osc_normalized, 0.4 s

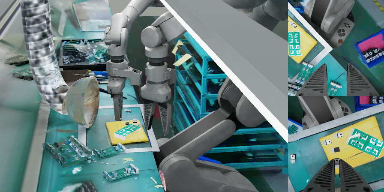R 573 -36 44, 0 0 -100, 49 87 0, 14. L 516 266 117, -2 -1 -100, -59 81 0, 63. Camera 1037 1665 815, -30 -88 -36, -95 32 0

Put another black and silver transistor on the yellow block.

[-0.003, 0.005, -0.045, 0.000, 0.002, 0.007, 0.79, 0.000, 0.000, 0.000, 0.000, 0.000, 0.000, -0.07]
